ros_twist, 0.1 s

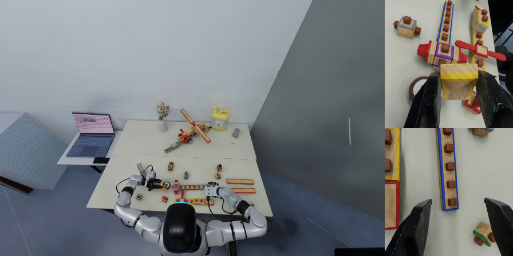R 253 -136 105, 39 50 -77, 90 -1 44, 51. L 266 169 108, 1 -89 -45, -95 -14 26, 31. Camera -57 -44 1066, 65 2 -76, 3 -100 -1

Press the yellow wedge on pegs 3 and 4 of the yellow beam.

right_twist: {linear: {x: 0.058, y: -0.018, z: 0.052}, angular: {x: 0.03, y: -0.72, z: 0.04}}
right_gripper: {position: 0.052}
left_twist: {linear: {x: 0.066, y: -0.091, z: 0.050}, angular: {x: -0.47, y: 0.36, z: 0.40}}
left_gripper: {position: 0.000}
